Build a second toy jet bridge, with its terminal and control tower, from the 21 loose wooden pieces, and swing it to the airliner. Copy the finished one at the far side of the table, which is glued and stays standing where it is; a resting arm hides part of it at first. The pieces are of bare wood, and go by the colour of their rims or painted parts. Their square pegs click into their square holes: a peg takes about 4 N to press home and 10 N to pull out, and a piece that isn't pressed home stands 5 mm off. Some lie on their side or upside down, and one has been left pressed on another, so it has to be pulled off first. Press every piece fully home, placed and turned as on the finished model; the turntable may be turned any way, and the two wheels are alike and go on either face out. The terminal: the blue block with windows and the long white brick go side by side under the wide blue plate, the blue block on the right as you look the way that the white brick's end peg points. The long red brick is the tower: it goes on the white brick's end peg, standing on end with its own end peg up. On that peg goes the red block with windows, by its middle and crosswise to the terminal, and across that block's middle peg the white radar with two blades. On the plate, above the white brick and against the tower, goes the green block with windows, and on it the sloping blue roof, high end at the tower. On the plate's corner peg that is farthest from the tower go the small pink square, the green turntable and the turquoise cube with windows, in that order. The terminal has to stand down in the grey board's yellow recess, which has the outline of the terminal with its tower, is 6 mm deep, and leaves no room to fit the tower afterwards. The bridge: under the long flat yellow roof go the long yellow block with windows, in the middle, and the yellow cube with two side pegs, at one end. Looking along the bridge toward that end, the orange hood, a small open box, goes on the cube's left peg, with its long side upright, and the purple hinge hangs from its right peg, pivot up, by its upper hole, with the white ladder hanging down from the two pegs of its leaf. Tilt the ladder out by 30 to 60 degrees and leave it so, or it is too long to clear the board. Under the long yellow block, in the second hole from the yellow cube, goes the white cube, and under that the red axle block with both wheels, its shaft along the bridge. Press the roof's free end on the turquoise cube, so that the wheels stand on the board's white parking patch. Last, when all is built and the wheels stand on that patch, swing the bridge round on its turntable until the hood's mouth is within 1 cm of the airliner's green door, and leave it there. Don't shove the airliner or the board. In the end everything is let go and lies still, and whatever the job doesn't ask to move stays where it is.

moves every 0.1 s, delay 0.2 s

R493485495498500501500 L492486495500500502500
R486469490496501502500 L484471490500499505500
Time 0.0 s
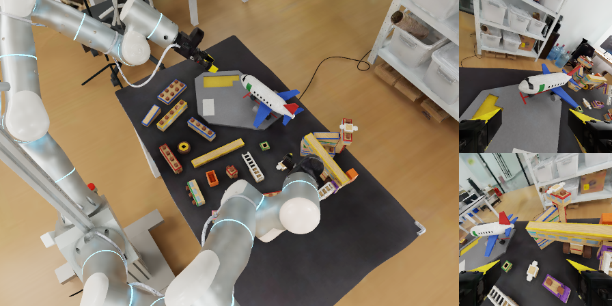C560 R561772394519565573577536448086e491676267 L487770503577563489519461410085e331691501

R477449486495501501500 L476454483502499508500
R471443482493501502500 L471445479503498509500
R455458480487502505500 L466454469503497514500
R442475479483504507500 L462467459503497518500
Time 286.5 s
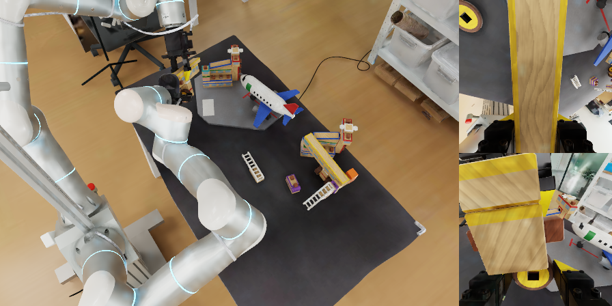C560 R459776472532567567595475480052e503706322 L457766481514571431592466483031e338675485

R501500501500504500490
R501499501494501495490
R499498502498499499490
R499498502503499503490
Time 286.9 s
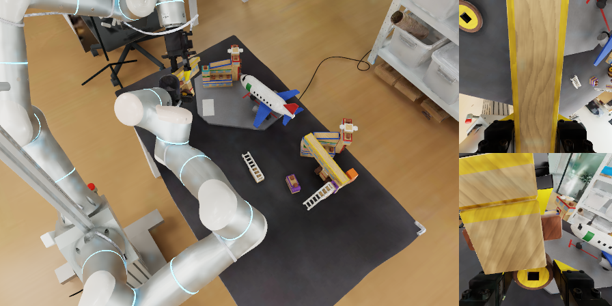C560 R460777472534566567594476475052e504706322 L457766481514571431592466483031e338675485

R501499501
R501498501500500499490
R500498501
R500498501
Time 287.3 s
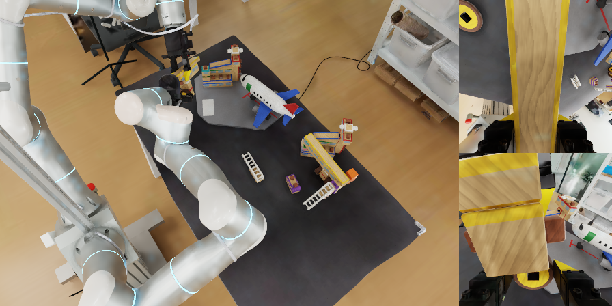C560 R460777472533566567594477476052e503706322 L457766481514571431592466483031e338675485

hold
hold
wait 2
R500499500500500500516
R500500499500500500516
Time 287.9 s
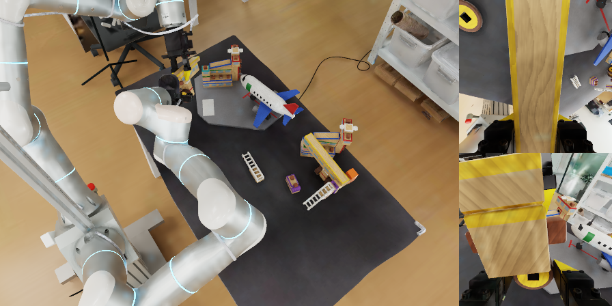C560 R460776472534566567594476476052e503706323 L457766481514571431592466483031e338675485

R495491490500500500514
R490483482
R484475478
R483474478
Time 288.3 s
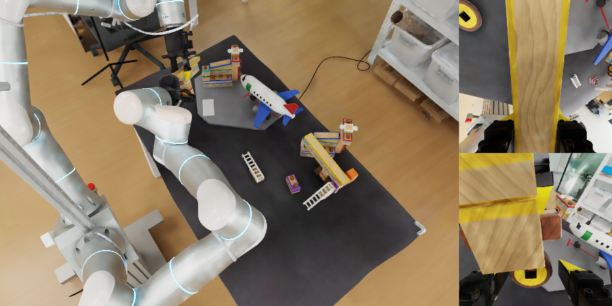C560 R460776470534567566594476475066e503705321 L457766480513571431592465483031e338675485

R488483486
R492492494
R496499498
R497499498
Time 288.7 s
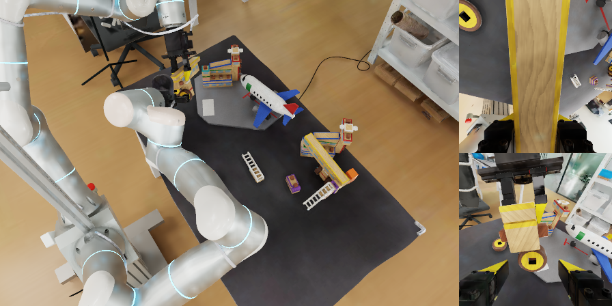C560 R456768464534566567594476476066e503700316 L457766480514571431592465483031e338675485

R497499498
R497499499
R497499499
hold
hold
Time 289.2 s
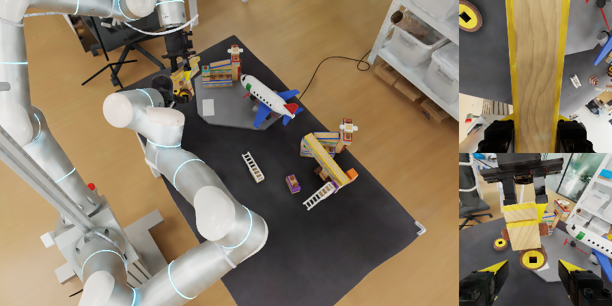C560 R456768463534566567594476476066e503700316 L457766480514571431592466483031e338675485

hold
hold
R498503483 L502497515
R496506465 L504495529
R495513480500507512500 L495496545506499501490
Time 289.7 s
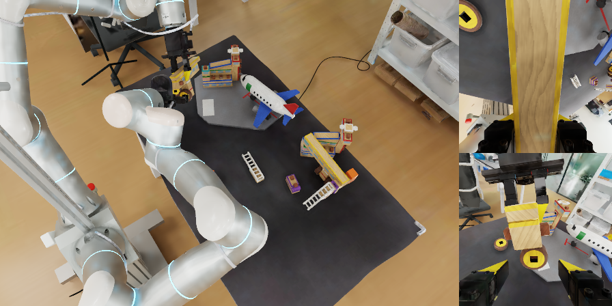C560 R455768461534566567594477475066e503700315 L456766481513571430592466482031e338675485

R495518504499515525500 L483497551510499502490
R495521527498521531500 L471496550514499502490
R494520538498524533500 L465496550517499502490
R493520543496525532500 L462494546517499502490
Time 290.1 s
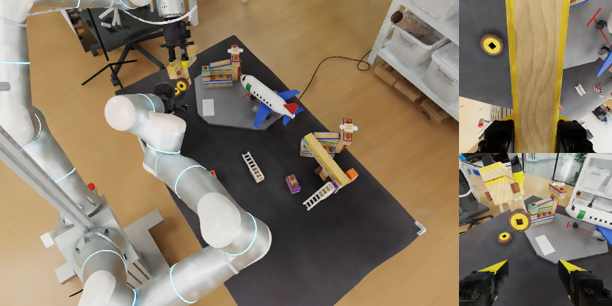C560 R453774458528574561592498461066e505702314 L452766496510578438593470479031e338676486

R494520543495526531500 L462493545517499501490
R494519544493528529500 L461493544517499501490
R492518544492529528500 L461493543517499502490
R492517545491530526500 L461494542517500502490
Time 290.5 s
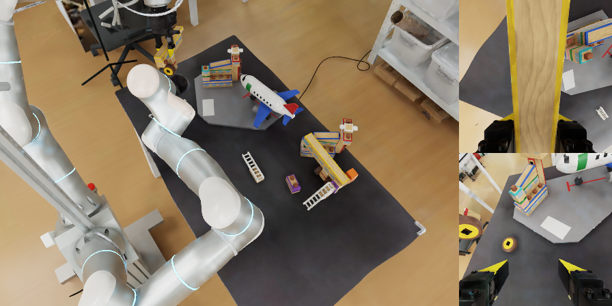C560 R451784473509589546557533425066e502714331 L434767518506592462594482472031e326673482

R493517545489530524500 L462494541516500502490
R493517546487531523500e461518549 L461495541516500502490
R493516547486532521500 L461495542517500502490
R495516547485533518500 L469495532513499501490
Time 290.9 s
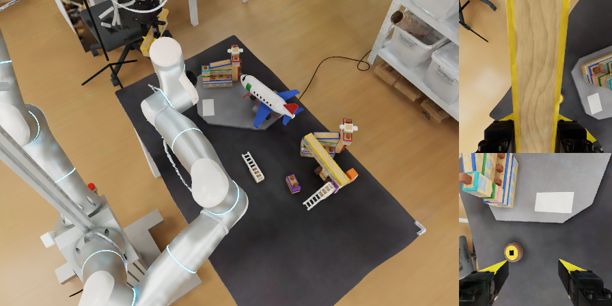C560 R448793488492596528505529404066e491723348 L419767536501599486595494469031e316671479

R495516546484532516500 L477496522509499500490
R498509533491520510500 L488497510505500500490
R498510525496513506500 L496498501
R498515517495510505500 L501498498
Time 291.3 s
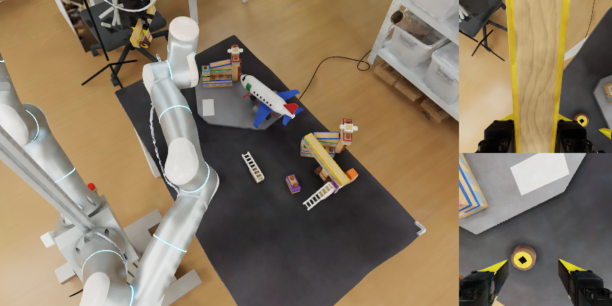C560 R446799502480597514464506407066e472730364 L408766546499600500595501469031e309672477

R498513510496506503500 L501499499
R498506506
R500500503
hold
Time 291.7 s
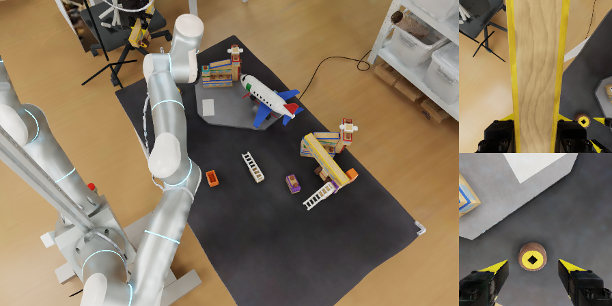C560 R445803506476597511456499410066e462735371 L409766546500600500595500469031e308672477

hold
hold
hold
hold
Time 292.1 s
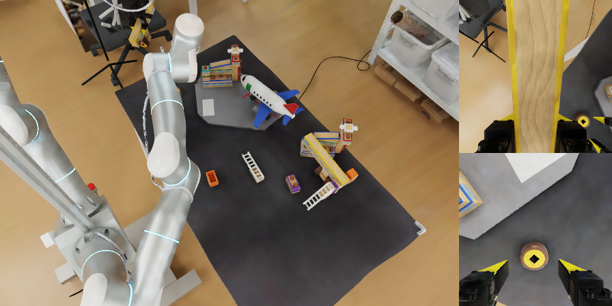C560 R445803506476597511456500410066e461737371 L409766546500600500595500469031e308672477

hold
R497513501
R494527502
R494534501
R495533500
R498520501
R501511501
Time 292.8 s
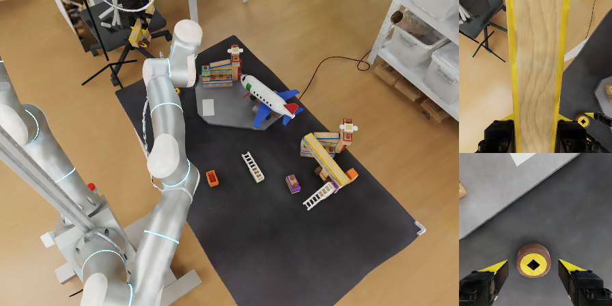C560 R442812507476596511456500410066e460740372 L409766546500600500595500469031e308672477

R504503501501500499460
R504501501501500499460
R504501500500500499460
R503501500500500499460
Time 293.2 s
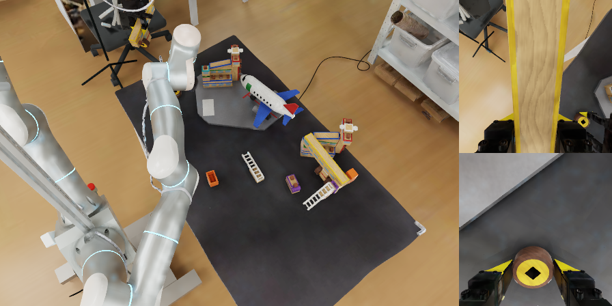C560 R441815507476596511456500410052e460742372 L409766546500600500595500469031e308672477

R503501500500500499460
R502501500500500499460
R502501500
hold
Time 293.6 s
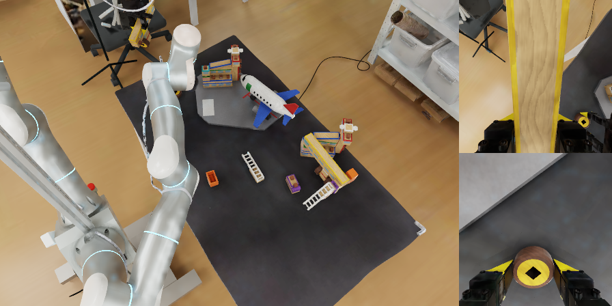C560 R442815507477597511456500410051e461740372 L409766546500600500595500469031e308672477

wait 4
R501483500 L507502490499509498490
R501466500 L514504479498519497490
R506455490507495505490 L520507467497527496490
R507466489508495506490 L513506477498517498490
R517471471509491509490 L514507473498518497490
R519472457516485513490 L519508467499529495490
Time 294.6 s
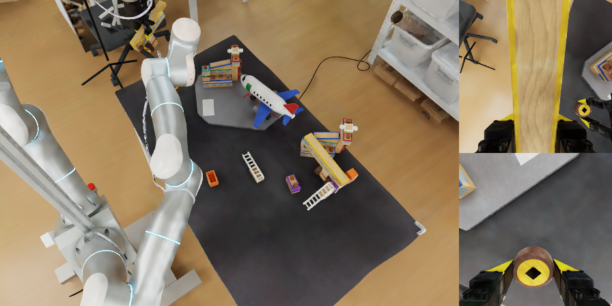C560 R442804506475596515459503409051e467736368 L414767538504600498583496445031e307672477

R526470443521482516490 L524510458498533494490
R533472435524482517490 L525510456498533494490
R530474435525483516490 L524510458499532494490
R526474435526485515490e557533413 L524511457500533493490
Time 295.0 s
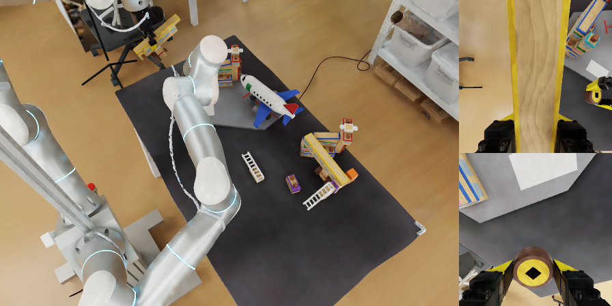C560 R452792488451581532482526405051e499738342 L424769524511599493547489413031e307672477

R526472437527487515490e543538415 L524511456501533493490
R527473440527489513490 L523512456501532493490
R526472443528491513490 L524512456502532493490
R505487472517496509490 L523512456503532492490
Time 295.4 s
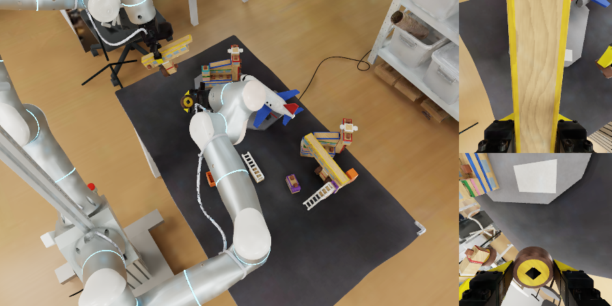C560 R461782465431556546495559420051e518751314 L435772509518598489499489401031e309672478

R487502500504501505490 L524512455503533492490
R478506507 L523512455503532492490
R486504502 L524513456503532491490
R498499501 L518512464503525493490
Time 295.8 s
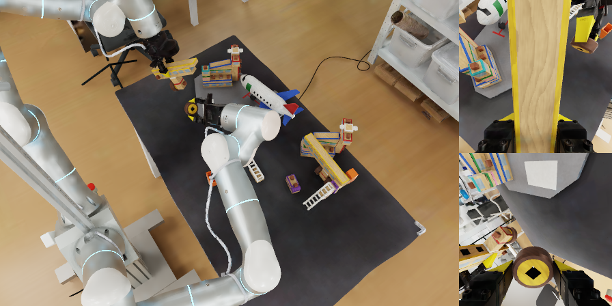C560 R460781460425544550493569428051e521762301 L445775493525596485452499412031e313672480

R501498501 L512511472502518496490
R501498500 L505507485501509498490
R501498500 L501504494
R500498500 L499502499
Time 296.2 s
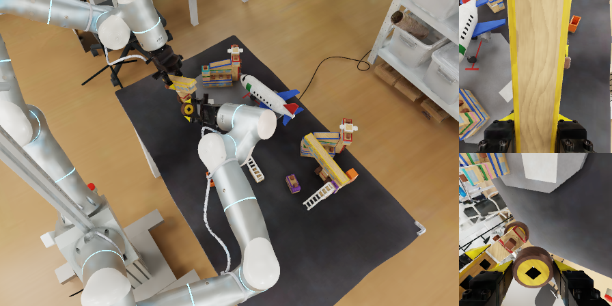C560 R460781460425544550493569428051e521762303 L451777482529594481430507429031e317673481

R500498500
hold
R509494514
R517490528500502501490
R513492525
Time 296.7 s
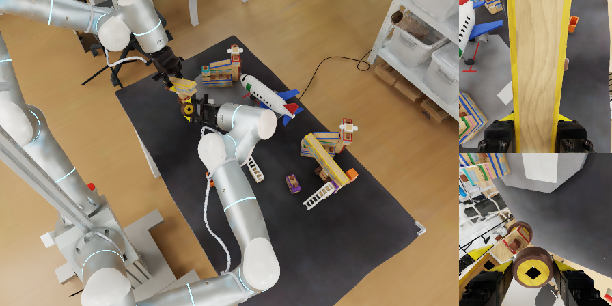C560 R461781461425544550493569428051e521762304 L451778482528594481430507429031e317673481

R503499512
R497502503
R496502501
R497502501
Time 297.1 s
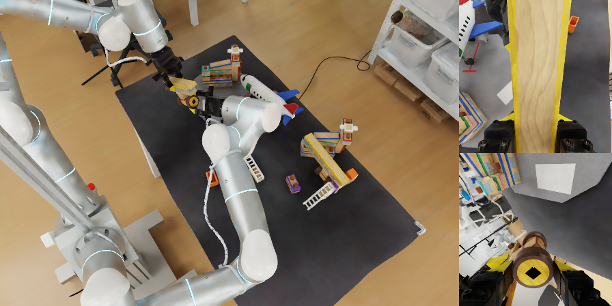C560 R464779467426543552491570429051e519762308 L451778482528594481430507429031e317673482

R498502501
R498502501
R499502500
R498502500
R498502500
R497503500
R497503500
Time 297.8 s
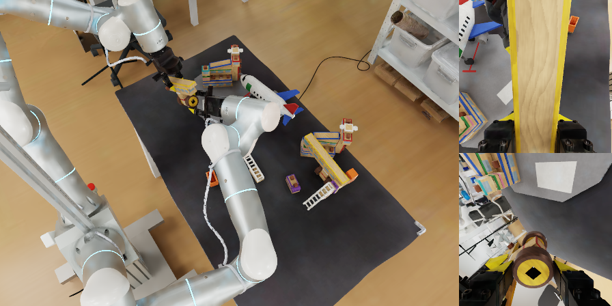C560 R464779468426543552491570429051e519762309 L451778482528594481430507429031e317673482

R498502500
R499500501
hold
hold
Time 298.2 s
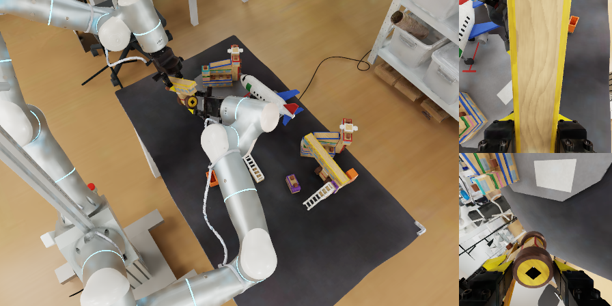C560 R463780468426543552491569429051e519762309 L451778482528594481430507429031e317673482

R499499500
R499499499
R499500499
hold
R498501501
R498502502
R498502502
R498501501
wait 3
R502499500
R505497499
R505497499
R504498499
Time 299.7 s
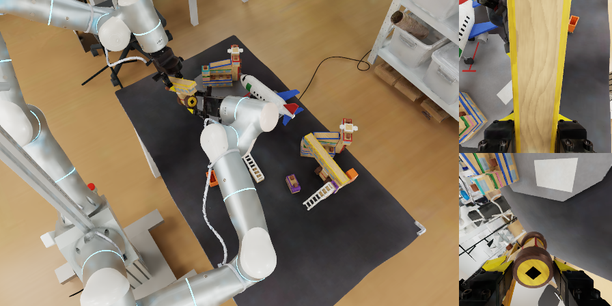C560 R463780468426543551491569429051e519762310 L451778482528594481430507429031e317673482

R503499500
R502499500
R500499500500499500490
R499499500
R499499500
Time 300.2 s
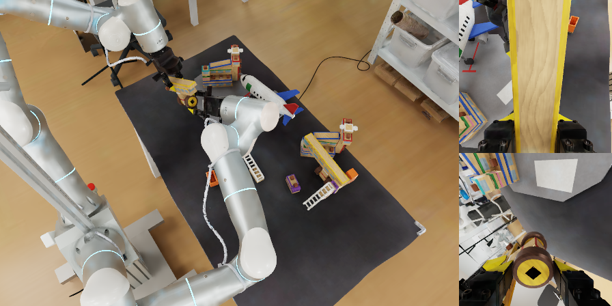C560 R463780468426544551492569429051e519762310 L451778482528594481430507429031e317673482

R498499499
R499500498
R499501498
R500501498
R501501499
R501500500
R501499501
R500500501
R498501501
R498501501
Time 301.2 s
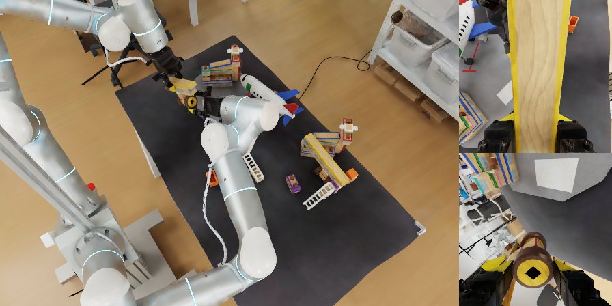C560 R463780468426544551492569429051e519762310 L451778482528594481430507429031e317673482

hold
hold
hold
R499501501
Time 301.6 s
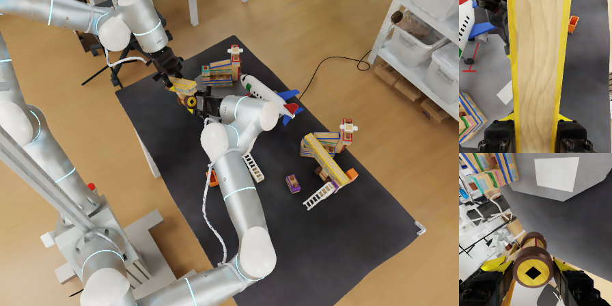C560 R462781469426544551492569429051e519762311 L451778482528594481430507429031e317673482

R498502502
R498502503
R498503503500498500490
R498502502500500501490
R498501502499503503490
R498502500501502500490
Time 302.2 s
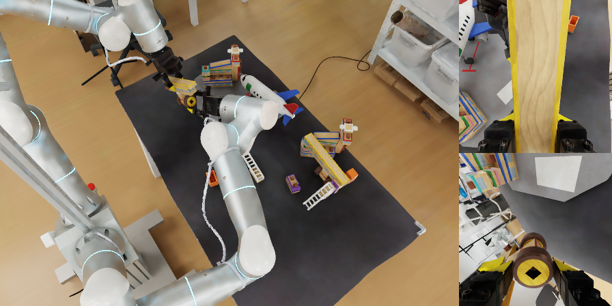C560 R462781470425543550492569428051e518763311 L451778482528594481430507429031e317673482

R498503499502499497490
R498502499500499498490
R498501499498500500490
R498501499
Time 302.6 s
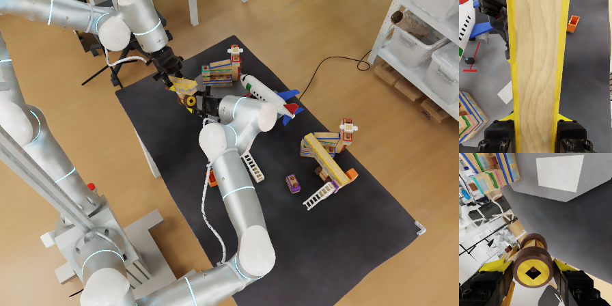C560 R462781470426543552491570429051e518763311 L451778482528594481430507429031e317673482

R498501499
R498501499
R498501499
R498502499
R498501499
R498501499
R498501499
R498501499
R498501499
R498501499
R498501499
R498501499
R498501499
R498501499
R500500499500499500516
R501499499500500500516
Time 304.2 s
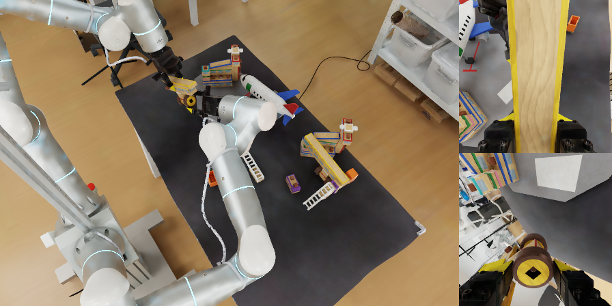C560 R462781470426543552491569429051e518762311 L451778482528594481430507429031e317673482

R510494493500501500513
R521489487
R530485483
R533483483
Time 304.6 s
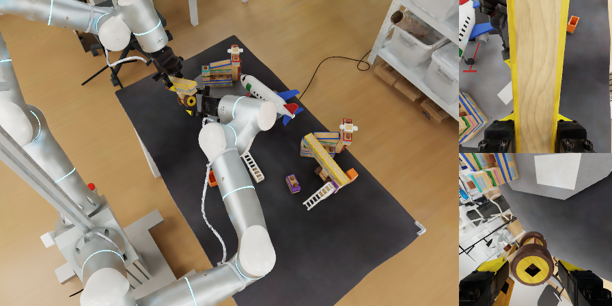C560 R463780468426544551492569428065e519762310 L451778482528594481430507429031e317673482

R522489489
R513495496
R505500499
R504501499
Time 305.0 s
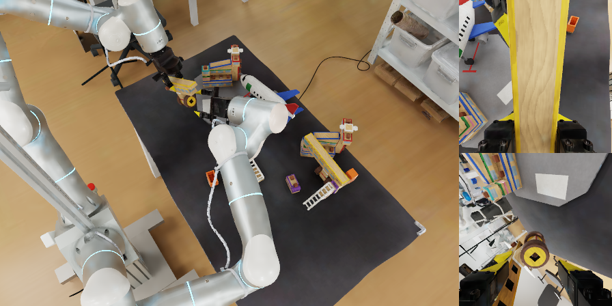C560 R470775464426544552491570429065e521760305 L451778482528594481430507429031e317673482

R504501499
R504501499
R504501499
R503500500
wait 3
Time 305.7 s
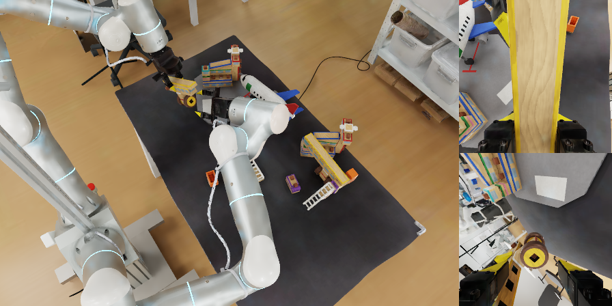C560 R471776464427544552491569429065e521760304 L451778482528594481430507429031e317673482

hold
R517502499
R534504498
R537509481495501492500
R528514462490501484500
R513516445487499476500
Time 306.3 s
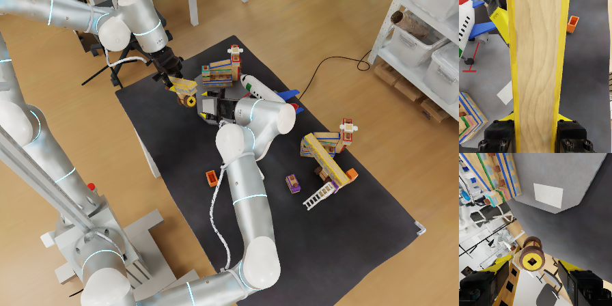C560 R479778461428548550493567426065e522757301 L451778482528594481430507429031e317673482

R505520437485498473500
R500522434483496471500e499435464
R499521434483496471500e494435469
R500520434483496471500
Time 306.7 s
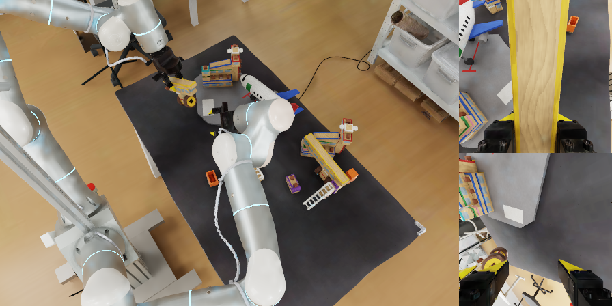C560 R484786438448578536514549414066e523740288 L451778482528594481430507429031e317673482

R500521433483496473500
R500521434483496473500
R500520435483496473500
R498519454487496481500
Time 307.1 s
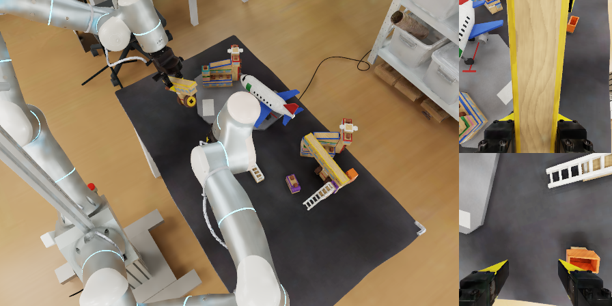C560 R485794413481597513531519407066e520721280 L451778482528594481430507429031e317673482

R497520472492497489500e493482500
R500515487497499495500e496491501
R500507495
hold
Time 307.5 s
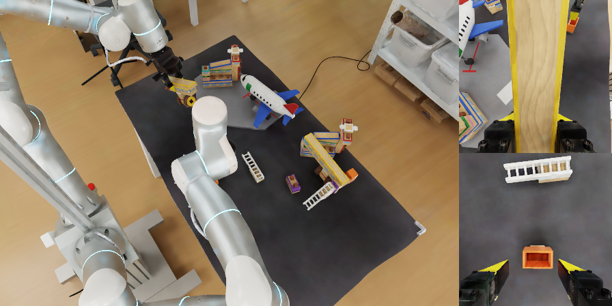C560 R485800400499600500536501407066e517712278 L451778482528594481430507429031e317673482

hold
hold
R501514501500501500500
R502529501
R501536497
